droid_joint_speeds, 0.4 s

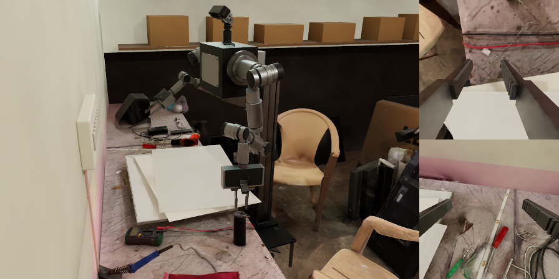R joints 65 -69 -68 -138 28 65 2, 398 -407 241, 78 -1 -62, 0 -100 2, 92. L joints -80 -96 61 -133 0 120 -49, 256 526 88, 1 1 -100, 98 -20 1, 35. Torso joints 666. Base. Camera 859 1668 843, -36 -87 -34, -93 38 0

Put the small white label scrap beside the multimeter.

[0.00, 0.00, 0.00, 0.00, 0.00, 0.00, 0.00, 0.00, 0.20, -0.11, 0.04, 0.37, 0.00, -0.60, 0.02, 0.63, 0.000, 0.000, 0.000, 0.000]
